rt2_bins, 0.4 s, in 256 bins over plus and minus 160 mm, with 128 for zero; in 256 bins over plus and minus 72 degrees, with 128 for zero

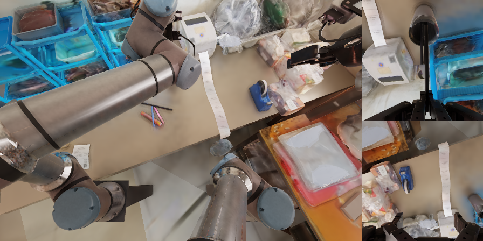R 379 -357 423, 48 3 -88, -4 100 1, 87. L 677 48 343, 74 6 -67, -9 100 0, 7. Camera 76 -16 746, 38 0 -93, 0 -100 0

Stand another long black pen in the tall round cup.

0 128 128 128 128 128 128 0 119 127 60 129 118 128 255
